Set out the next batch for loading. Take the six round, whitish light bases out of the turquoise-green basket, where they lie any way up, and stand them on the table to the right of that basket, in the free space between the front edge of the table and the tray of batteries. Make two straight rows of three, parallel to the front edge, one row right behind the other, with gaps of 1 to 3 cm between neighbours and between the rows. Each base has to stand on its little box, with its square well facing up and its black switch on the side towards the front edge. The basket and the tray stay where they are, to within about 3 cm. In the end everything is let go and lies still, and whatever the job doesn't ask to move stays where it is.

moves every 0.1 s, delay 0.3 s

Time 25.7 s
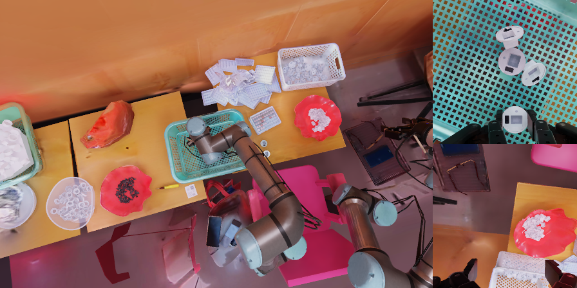C581 R670735307484588545406500467087 L476808305498600500422498438035

L501502499
L501502499
L501502499
L501502499
L501498499
L501493499
L506480499500504500490
L511467499500507500490
L524448500500518500490
L536434500500527500490
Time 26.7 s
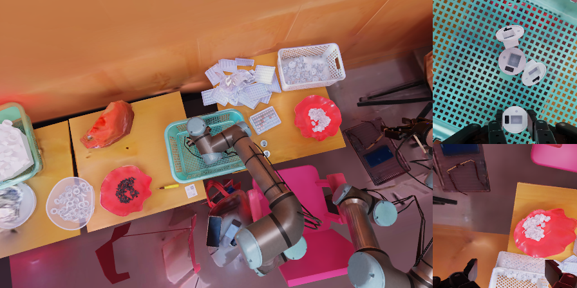C581 R670735307484588545406500467087 L476808305497600501422498438035

L552427500500537500490
L565424500500545499490
L579436499500550499490
L590447499499553499490
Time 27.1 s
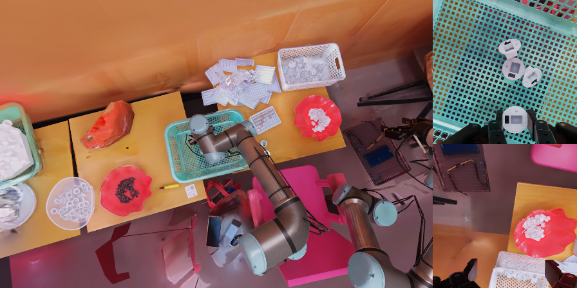C581 R670735307484588545406500467087 L481798305498600500415498448035

L600465498499555500490
L608479497499556500490
L612489496500556500490
L615495496500556500490
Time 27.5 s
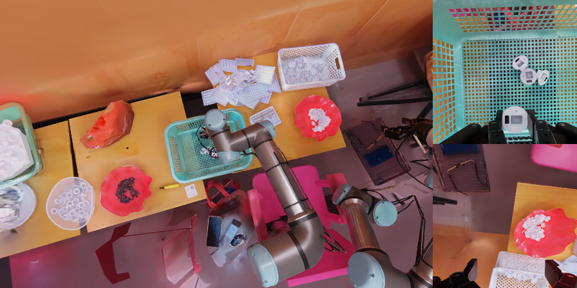C581 R670735307484588545406500467087 L498782305498600500401499485035

L614501496500556499490
L613506497500556499490
L606521497500556499490
L600535497500556500490
